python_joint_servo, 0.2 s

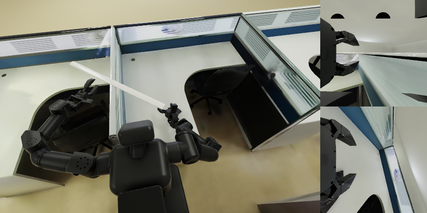R joints 0 -43 28 -104 -55 -3 -20, 558 -225 72, 94 19 -29, 11 -96 -26, 108. L joints -95 72 -105 -86 -4 -16 13, 658 291 340, 86 -50 0, 0 0 -100, 65. Camera -225 -68 1200, 56 -9 -83, -17 -99 -1
right.servo_j([0.006, -0.750, 0.491, -1.823, -0.964, -0.059, -0.350])
right.gripper.move(0.108)
left.servo_j([-1.665, 1.263, -1.828, -1.503, -0.072, -0.282, 0.225])
left.gripper.move(0.065)

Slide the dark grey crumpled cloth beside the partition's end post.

right.servo_j([0.135, -0.858, 0.381, -1.971, -1.003, 0.113, -0.460])
left.gripper.move(0.066)
